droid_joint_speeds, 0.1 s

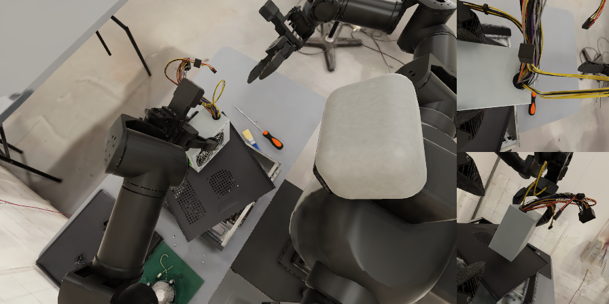R joints -24 -76 25 -96 -92 54 59, 387 -231 340, 10 97 -21, 50 -23 -84, 92. L joints -82 40 -69 -115 43 64 -53, 414 -16 333, -6 -57 -82, -99 11 0, 82. Camera 179 203 985, 20 -29 -93, -82 -57 0

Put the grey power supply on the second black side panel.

[0.00, 0.00, 0.00, 0.00, 0.00, 0.00, 0.00, 0.00, 0.04, 0.01, 0.04, 0.09, -0.01, -0.06, 0.02, 0.56]
